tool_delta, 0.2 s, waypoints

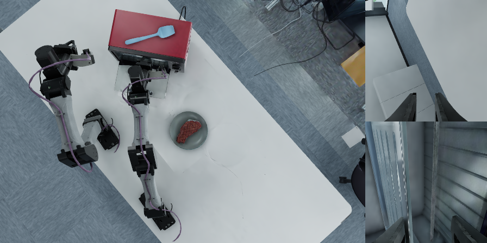R -165 1246 366, 13 50 85, -8 86 -50, 36. L -429 1050 366, 4 58 81, -5 81 -58, 15. Camera 1358, 0 100 7, 100 0 0

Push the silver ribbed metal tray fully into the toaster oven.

R503482468504503501501 L500500500500500500501
